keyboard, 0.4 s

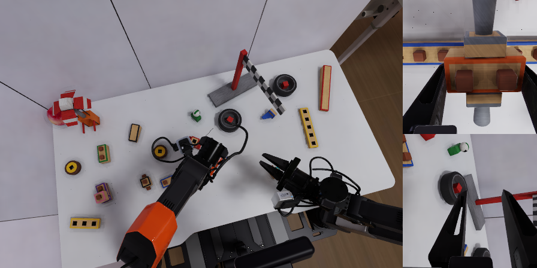R 182 644 106, -77 25 58, 7 -88 47, 32. L -30 743 99, -10 97 23, 92 0 39, 63. Camera 823, 0 96 28, 100 0 0

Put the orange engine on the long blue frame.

L> d1 f13 s2 x40
